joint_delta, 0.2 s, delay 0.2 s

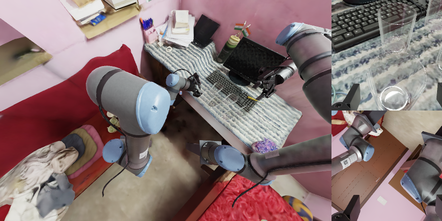R joints -111 -114 -81 -144 116 327, 334 -453 285, -63 71 -32, -42 -65 -63, 87. L joints -113 -123 -116 7 52 37, 469 -221 93, 20 -76 -62, -97 -25 0, 87. Camera 69 13 754, 30 4 -95, 6 -100 -2

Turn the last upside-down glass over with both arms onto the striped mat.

R500500500500500500501 L554654444366468556501
